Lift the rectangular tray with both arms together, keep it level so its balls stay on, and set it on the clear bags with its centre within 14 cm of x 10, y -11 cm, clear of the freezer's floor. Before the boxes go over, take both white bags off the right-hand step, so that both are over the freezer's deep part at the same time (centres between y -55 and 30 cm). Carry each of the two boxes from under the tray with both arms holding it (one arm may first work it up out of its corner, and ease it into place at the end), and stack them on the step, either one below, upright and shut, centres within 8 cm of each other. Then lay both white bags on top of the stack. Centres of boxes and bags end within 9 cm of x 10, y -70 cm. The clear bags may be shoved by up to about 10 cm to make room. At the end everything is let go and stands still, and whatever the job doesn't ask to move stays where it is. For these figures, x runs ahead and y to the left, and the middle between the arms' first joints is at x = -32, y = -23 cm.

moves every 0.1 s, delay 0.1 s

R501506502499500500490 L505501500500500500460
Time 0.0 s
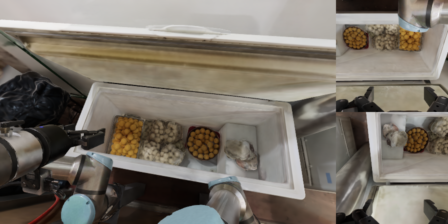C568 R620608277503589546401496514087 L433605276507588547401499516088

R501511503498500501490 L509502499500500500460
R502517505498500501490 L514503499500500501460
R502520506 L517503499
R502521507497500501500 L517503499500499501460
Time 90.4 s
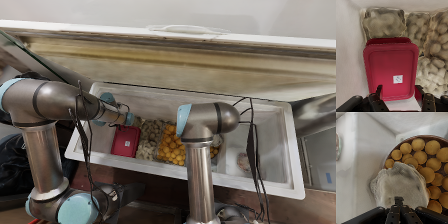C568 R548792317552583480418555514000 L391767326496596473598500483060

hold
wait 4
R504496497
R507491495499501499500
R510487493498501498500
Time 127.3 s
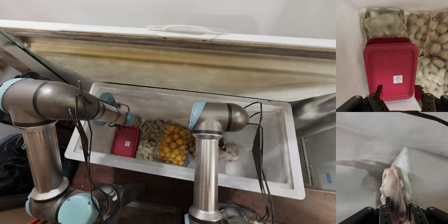C568 R579786283570532436463593507029 L391767326496596473598500483060

R487491503
R489492503501500502490
R490493502
R492494502
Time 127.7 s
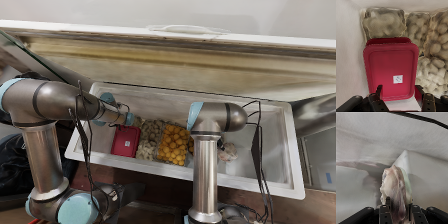C568 R576784284570534437462592507028 L391767326496596473598500483060

R493495502500500502490
R493495502
R494495502
R494496501
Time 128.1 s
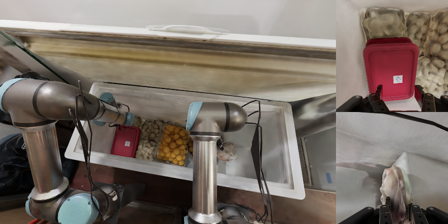C568 R574783284569535437461592507028 L391767326496596473598500483060

R495496501
R495496501
R496496501500499501490
R496496501
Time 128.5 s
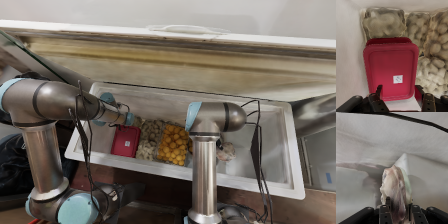C568 R573782284569535437460591507028 L391767326496596473598500483060

R496496501
R496496502
R496497502
R496497502501500501490
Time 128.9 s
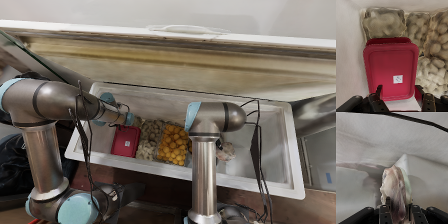C568 R572782285569535437459591507028 L391767326496596473598500483060

R496497501
R496496501
R497497501
R497497501
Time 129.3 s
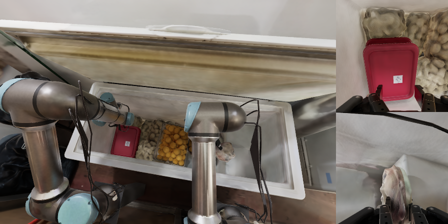C568 R571781285569536437459591507028 L391767326496596473598500483060

R498498501
R499498501
R499498501
R499498501
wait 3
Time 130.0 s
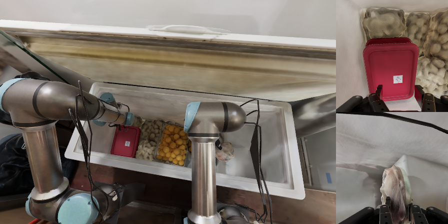C568 R571781285569537437458591507028 L391767326496596473598500483060

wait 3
R497502504501498501490
R493503509502497501490
R490504514503495501490
R488504516503495501490
R487505518503494501490
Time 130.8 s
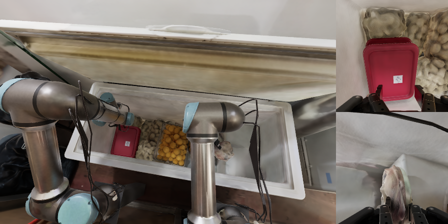C568 R569781287570538439458590508028 L391767326496596473598500483060

R486505519503494502490
R486506519503494502490
R486506519504494502490
R485506519504494502490
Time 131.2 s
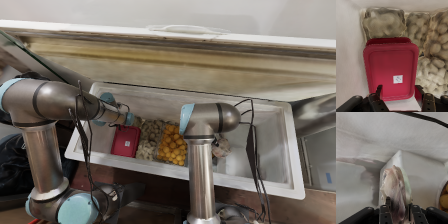C568 R566782291572540444456590508028 L391767326496596473598500483060

R485507519504494501490
R487506516503494501490
R487506516503494501490
R487506516503494501490
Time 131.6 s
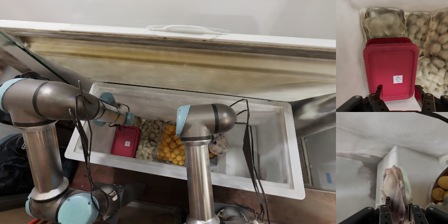C568 R562783296574543449455589509028 L391767326496596473598500483060

R486506517503494501490
R486506518503494502490
R486506519504494502490
R485507519504494502490
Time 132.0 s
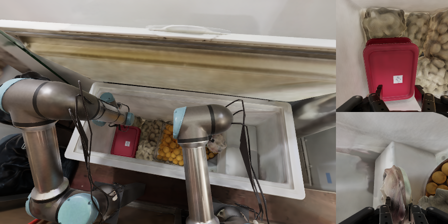C568 R559784300576545454453588509028 L391767326496596473598500483060

R487506516503494501490
R487506516503494501490
R487506516503494501490
R486506517503494501490
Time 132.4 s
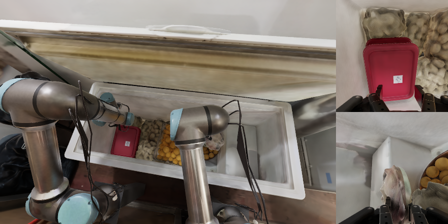C568 R556785304578547459452587509028 L391767326496596473598500483060

R486507518503494501490
R485507519504494502490
R485507519504494502490
R487506517503494502490
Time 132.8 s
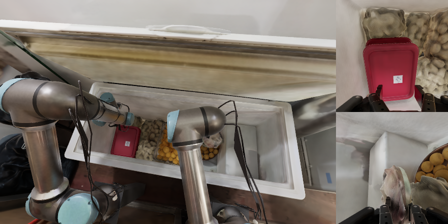C568 R552786308579549464450586509028 L391767326496596473598500483060

R489510515501494502490
R491513513499493502490
R492517512498493503490
R492520511497492503490
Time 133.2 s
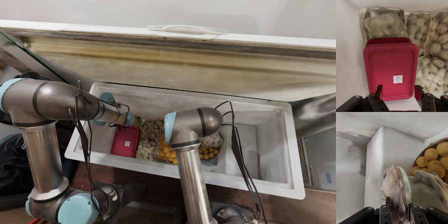C568 R549788312580551469448585508028 L391767326496596473598500483060

R492521511497492504490
R494517509497494503490
R497518506496495503490
R499519503495495503490
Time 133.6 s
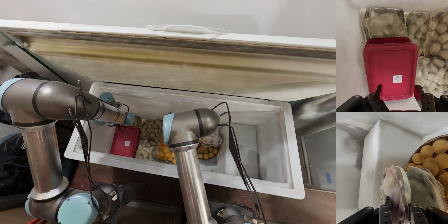C568 R547792315580553472446584503028 L391767326496596473598500483060

R501522501494495503490
R501524500493495503490
R502522499494496503490
R502523499495497502490
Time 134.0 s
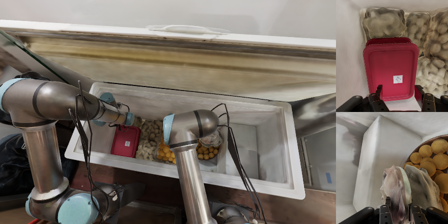C568 R547797315580554473444582497028 L391767326496596473598500483060

R502523499497498501490
R501519500
R501514500
R501509500
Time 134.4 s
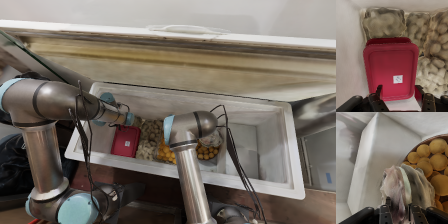C568 R547802315580554473443582493028 L391767326496596473598500483060

R501505500500500500518
R501503499500500500518
R501502499500500500518
R501502499500500500518
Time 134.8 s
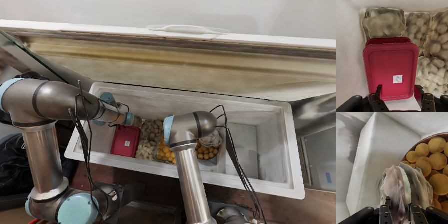C568 R547803316580554473443582493030 L391767326496596473598500483060

R501501499500500500514
hold
hold
hold
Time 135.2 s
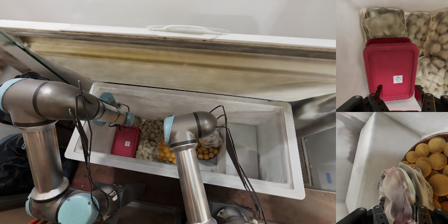C568 R547804315580554473443582493046 L391767326496596473598500483060

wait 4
R495499502501500505500
R491499503501500509500
R485498505503500515500
R481496506503500520500
R482496505504500519500
R486490504503500517500
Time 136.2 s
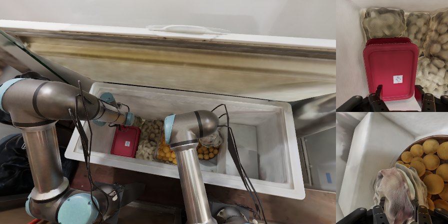C568 R545803316574562474434575494046 L391767326496596473598500483060

R489485503503500514500
R493481502502500512500
R494478502502500511500
R495477501502500510500
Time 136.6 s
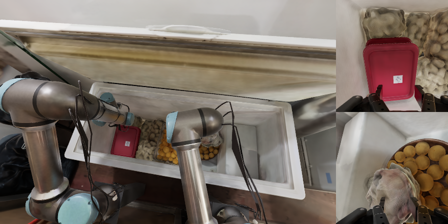C568 R542800316565572476425566496046 L391767326496596473598500483060

R496476501502500510500
R497481501502500507500
R497481501502500508540 L502501499501499502494
R497480500502501508540 L503503498501499503494
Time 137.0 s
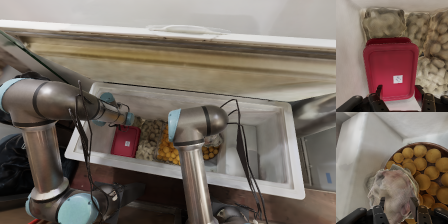C568 R541795316559577477420560496046 L391767326496596473598500483060

R496479499502501509540 L505504497501499504494
R496477499502501509540 L506505496500499505490
R496476499502501510528 L507506495500499506500
R496476499502501510514 L507507495500499506500
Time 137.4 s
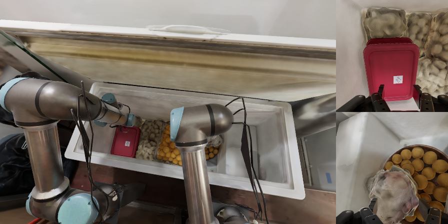C568 R540790316554581477416555498080 L392768326493596473599503484054

R497481499502501508500 L506506496500499505500
R496481499502501508500 L508507495500499506500
R496480498503502509500 L510509493501499508500
R495479497503502510500 L513511492501498509500
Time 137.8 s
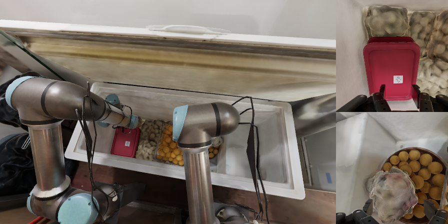C568 R539785316547585478413548499087 L393769325489596473599507485050

R495477497503502511500 L514512490501498511500
R495477496503502512500 L515513490501498511500
R496482497502502509500 L512510492501498509500
R496482497503502510500 L512511492501498509500
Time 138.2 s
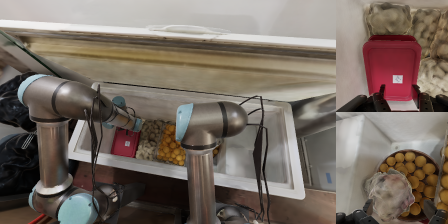C568 R538780315539590479409541502087 L397772323481595474598516486050

R496481497503502510500 L513511491501498510500
R495479497503503511500 L514512491501498511500
R495477496503503512500 L516513490501498512500
R495478496503503511500 L515513489500498512500
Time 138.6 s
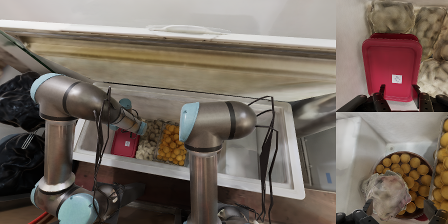C568 R538776314531593481406533504087 L400775321474593474596523488050

R495477496503503512500 L516513490500498512500
R495477496504503512500 L516513490501498512500
R495477496504503512500 L516514490501498512500
R495476496504503512500 L517514489501498512500
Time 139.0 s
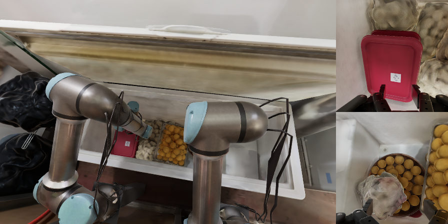C568 R536770313522596482403523508087 L404778318465590474594533490050

R495477496503503512500 L516513490501498512500
R494477496503503512500 L516513490501498512500
R494477495503503512500 L515513490501498512500
R494476495503503512500 L515514490501498512500
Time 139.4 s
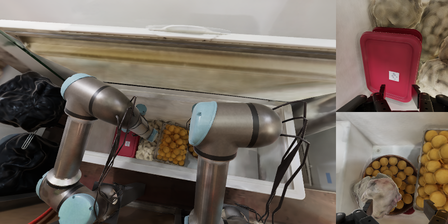C568 R535765311512598485401513511087 L408781316457586474590542492050

R494476495504503512500 L515514490501497513500
R495477496504503512500 L514514490501498512500
R495477496504503512500 L512514491501498512500
R495477496504503512500 L510515491501498512500
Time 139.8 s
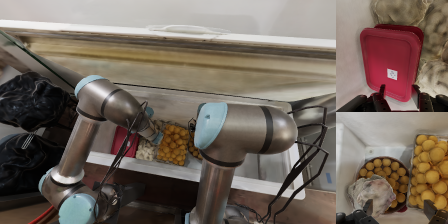C568 R534759310501599487401503513087 L411784313449582474586551494050

R495476496503503512500 L509516492501498512500
R495476496503503512500 L508516492501497513500
R495476496503503512500 L507516492501498512500
R496482497502502509500 L505516493501498512500
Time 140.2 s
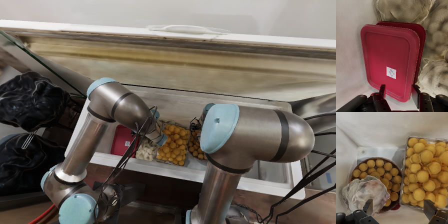C568 R533754309491599490402493516087 L414788311442577473580560496050

R497488498502501506500 L503516494501498512500
R498493499501501504500 L501516494501498512500
R499497499 L500516495501498511500
L500515495500498510500
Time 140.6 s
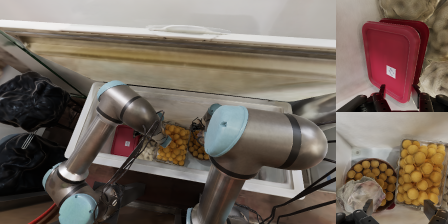C568 R532750308485599492402487517087 L415791310435571473574567498050

L500514496500498509500
L500511497500499507500
L499510497500499506500
L498509498500499506500
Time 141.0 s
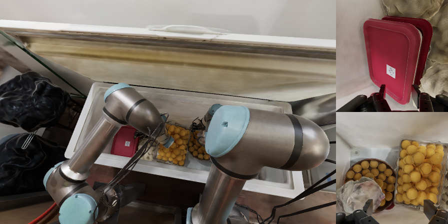C568 R532750308484598492403486517087 L415795309430566472569573500050

L498508498501499505500
L498508498501499505500
L498508498501499505500
L498507498500499505500
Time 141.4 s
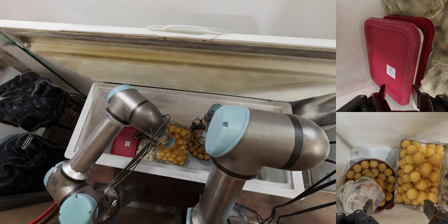C568 R532750308484598492403485517087 L414797308428563471565576501050

L498507499500499504500
L498506499500500504500
L498505499500500503500
L498505499500500503500
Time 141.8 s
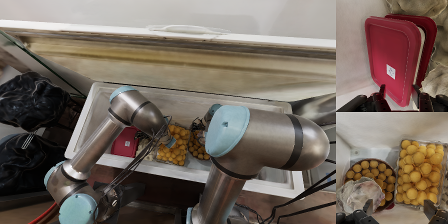C568 R532750308484598492403486517087 L414798308426560471563578501050

L498505499
L499504499500499503500
L499504499
L499504499500499503500
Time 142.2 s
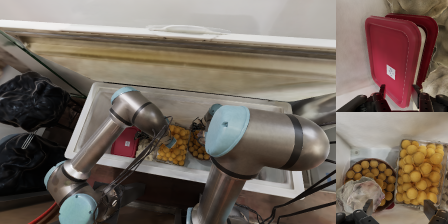C568 R532750308484598492403486517087 L413799308425559471561579501050

L499504499
L499504499500500503500
L499504499
L499505499500500503500
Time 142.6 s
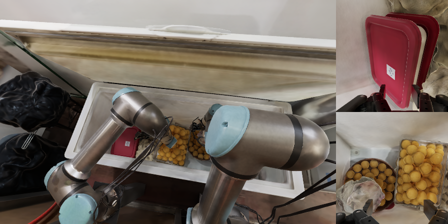C568 R532750308484598492403486517087 L413800308424557470559580502050

L499504499
L499503499
L499502499
hold
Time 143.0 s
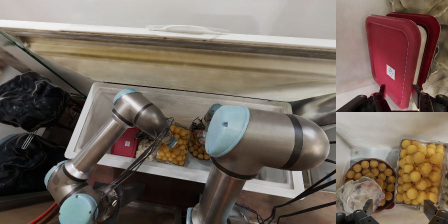C568 R532750308484598492403486517087 L413801308423556470558582502050

hold
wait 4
L500506500
L499511500
L498517500
